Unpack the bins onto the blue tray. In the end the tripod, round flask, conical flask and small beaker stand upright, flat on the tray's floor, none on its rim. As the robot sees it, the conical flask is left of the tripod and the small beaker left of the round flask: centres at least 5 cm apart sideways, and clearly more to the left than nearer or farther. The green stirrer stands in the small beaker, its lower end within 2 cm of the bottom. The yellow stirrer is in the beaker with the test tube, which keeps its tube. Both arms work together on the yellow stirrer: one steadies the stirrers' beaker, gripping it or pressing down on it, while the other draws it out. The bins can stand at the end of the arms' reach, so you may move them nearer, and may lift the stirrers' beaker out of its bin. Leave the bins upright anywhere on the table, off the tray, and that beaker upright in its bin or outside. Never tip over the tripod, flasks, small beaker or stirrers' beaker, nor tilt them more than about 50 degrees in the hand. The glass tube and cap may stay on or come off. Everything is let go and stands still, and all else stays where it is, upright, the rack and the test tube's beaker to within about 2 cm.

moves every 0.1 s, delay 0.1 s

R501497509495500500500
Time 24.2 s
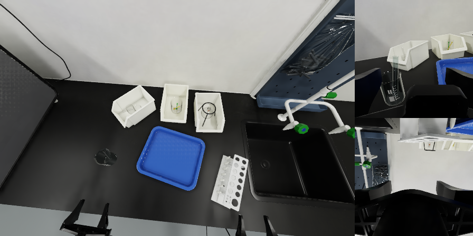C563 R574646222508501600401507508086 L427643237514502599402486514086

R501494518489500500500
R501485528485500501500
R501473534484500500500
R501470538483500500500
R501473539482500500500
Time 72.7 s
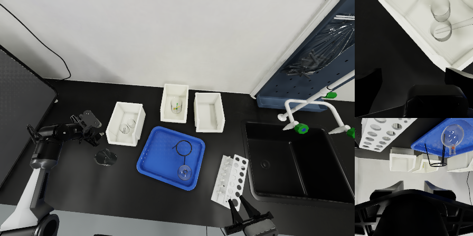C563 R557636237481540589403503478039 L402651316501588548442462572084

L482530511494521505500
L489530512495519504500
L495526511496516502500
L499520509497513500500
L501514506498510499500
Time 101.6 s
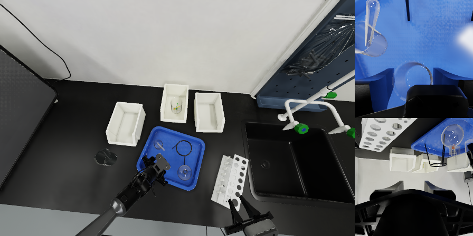C563 R557636237481540589403503478039 L483679277520586547432477570051

L501507499
L501507499
L501507500
L501505500
L501502500
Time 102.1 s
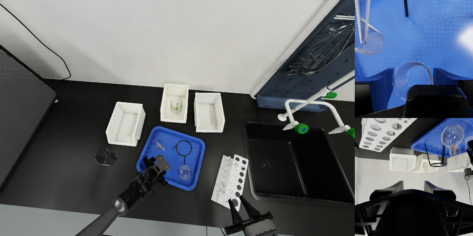C563 R557636237481540589403503478039 L483682277520586548432477570051

L500502499
L500502498
L500502498499500501518
L500502498499500501518
L500502499499500501511
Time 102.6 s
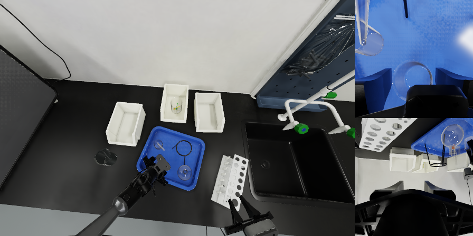C563 R557636237481540589403503478039 L484682277520586547433477570067

hold
hold
hold
hold
hold
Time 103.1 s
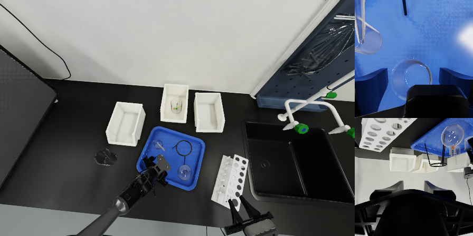C563 R557636237481540589403503478039 L483683277520586547433477570068

L501498501
hold
hold
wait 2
L499495498
L499489497
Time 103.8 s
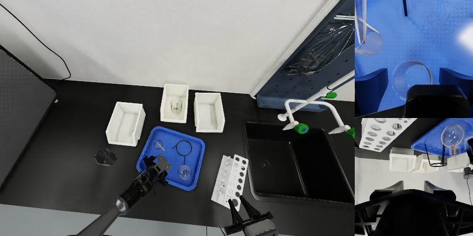C563 R557636237481540589403503478039 L483683277519586547433477570068

L499484496
L499480496
L500478496501499499500
L500478497501497498500
L500478500501495497500
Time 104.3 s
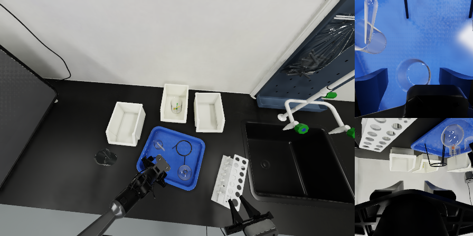C563 R557636237481540589403503478039 L483676275519586547433476570068

L499479502500493496500
L497480506500492495500
L494481509501492495500
L492483513501491495495
L490485516501490495495
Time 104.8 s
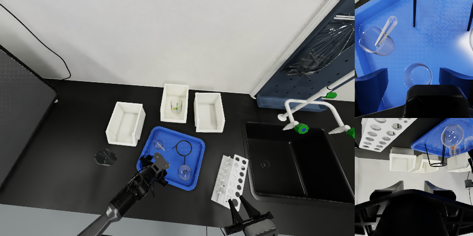C563 R557636237481540589403503478039 L482670278519585549427479565067

L490486517501490495491
L490488517502491495494
L490490517502491495492
L490491519501491495494
L487489527502488494490
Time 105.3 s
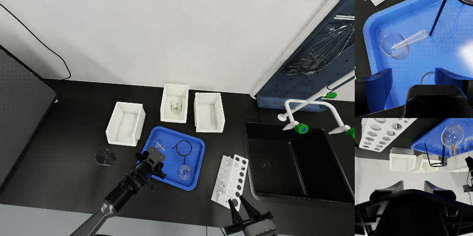C563 R557636237481540589403503478039 L479665284518583553419482555054

L483488534502485493490
L485490528502487494492
L485490530502486494490
L485489534502485493490
L484489536502485493494
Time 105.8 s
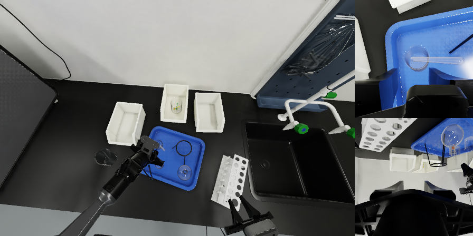C563 R557636237481540589403503478039 L473661297514581557409488539036

L482488537503485492500
L484488536503486492500
L486488533503487493500
L488489527503489494500
L490489522503491495500
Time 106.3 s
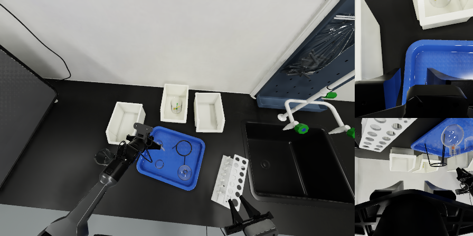C563 R557636237481540589403503478039 L467659311509579560403495522035

L491489519503492496500
L492488517503493496500
L493489514503494496500
L494489512504495497500
L494488512504495497500
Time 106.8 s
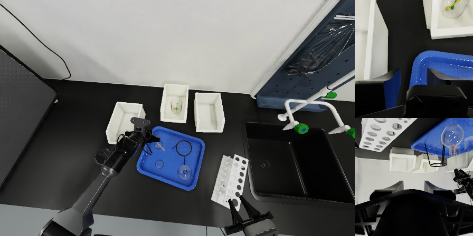C563 R557636237481540589403503478039 L465658317507579561401498514035

L494488512504495497500
L493487512504495497500
L494487510504496498500
L495488507503497499500
L495488505503499499500
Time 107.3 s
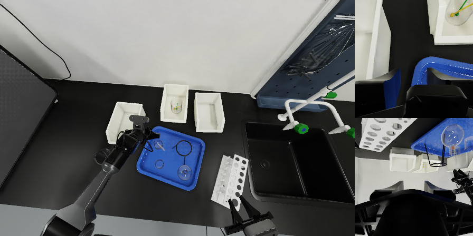C563 R557636237481540589403503478039 L464658319506578562400500509035

L495488504503499499500
L496488504504499499500
L497488504504500499500
L498489503504500499500
L499489503503500499500
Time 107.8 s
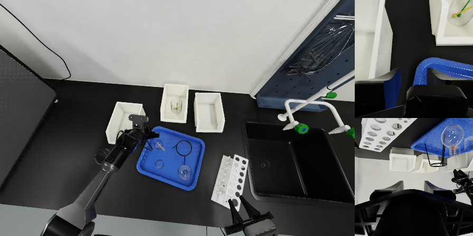C563 R557636237481540589403503478039 L463657320506578562400501508035

L499492502
L500496501
L500498501
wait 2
L490498503
L479498505
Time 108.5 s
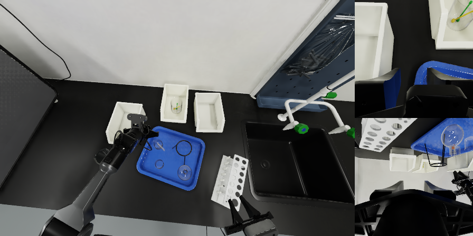C563 R557636237481540589403503478039 L462655321506577564400501508035

L477498505
L480501504
L485504502
L487506502
L488507503
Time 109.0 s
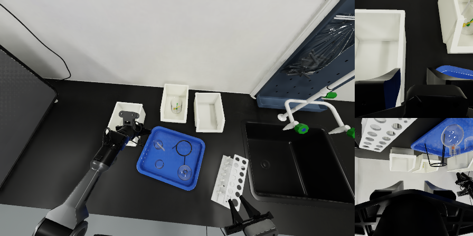C563 R557636237481540589403503478039 L453654323505576565400500508035

L488509504499500500500
L491513504
L493517505
L497521505
L500524505
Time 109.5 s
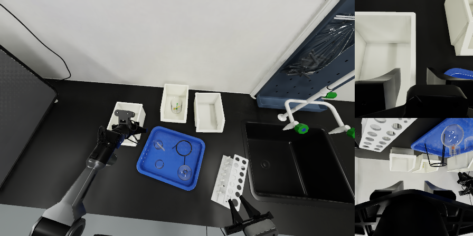C563 R557636237481540589403503478039 L448655326505575566400500508035

L502520503
L503518503
L502517503
L502517503
L502514502
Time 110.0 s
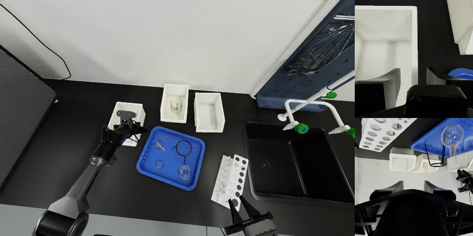C563 R557636237481540589403503478039 L448660328505576565400499508035

L502514502
L502514502
L502515503
L502512502
L502510500
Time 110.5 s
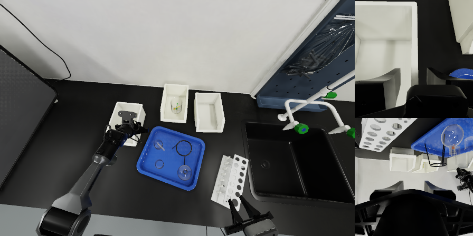C563 R557636237481540589403503478039 L448664329505576565400499508035

L502507500
L501505500
L501506499
L501506499499500499466
L502505499500500499466
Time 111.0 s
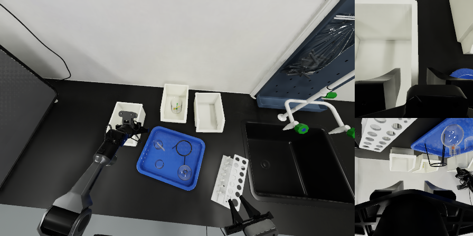C563 R557636237481540589403503478039 L449664329505576565400500508020

L501505499499500499481
L501504499499500499492
L501504499499500500492
L500504499499499500492
L501504499
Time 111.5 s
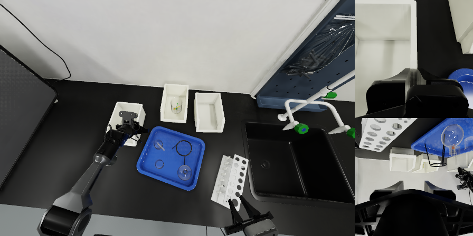C563 R557636237481540589403503478039 L449664329506576565400500509009

L501503499
L500503499
L500503499
L500503499
L500503499
L499503499
L499503499
L500502499
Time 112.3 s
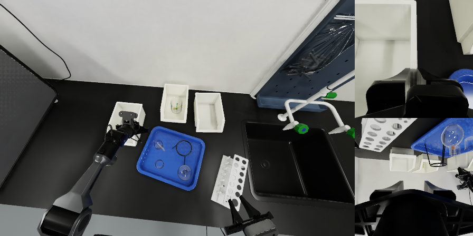C563 R557636237481540589403503478039 L449664329505576565400500508009

L500502499
L500502499
L500502499
L500502499
L500502499
L500502499
L500502499
hold
L499502499
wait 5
L498498500
L497494500
L491493501
L484492501
L475492501
L467493501
L463493502
L463493502
